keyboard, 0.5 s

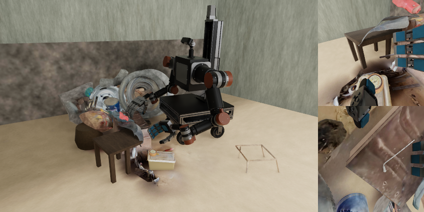R -220 844 2080, -15 98 16, 89 7 44, 126, tips -102 -39 148, -155 -189 134, -124 -204 134, -96 -223 130. L -13 811 1454, -71 45 -55, -67 -18 72, 73, tips -102 56 141, -118 145 144, -88 158 142, -59 170 138. Camera 1035, 0 34 94, 100 0 0

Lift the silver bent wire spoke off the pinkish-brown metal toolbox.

R> d14 f1 w5 q2 z3 index -2 -3 -2 L> z2
